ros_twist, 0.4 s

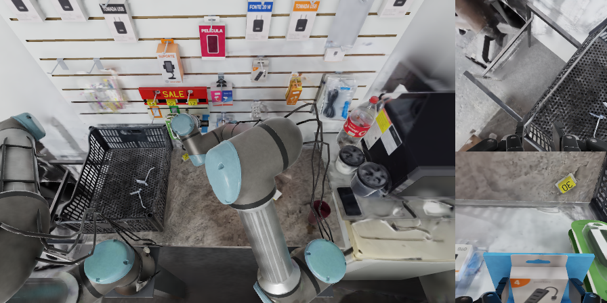R 607 121 290, 65 0 -76, -1 100 -1, 71. L 271 678 421, 7 6 -100, 64 -77 0, 37. Camera -128 -32 1162, 55 0 -83, 0 -100 0

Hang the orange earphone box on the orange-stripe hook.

right_twist: {linear: {x: -0.064, y: -0.019, z: 0.071}, angular: {x: 0.00, y: 0.00, z: 0.00}}
right_gripper: {position: 0.071}
left_twist: {linear: {x: 0.000, y: 0.000, z: 0.000}, angular: {x: 0.00, y: 0.00, z: 0.00}}
left_gripper: {position: 0.036}
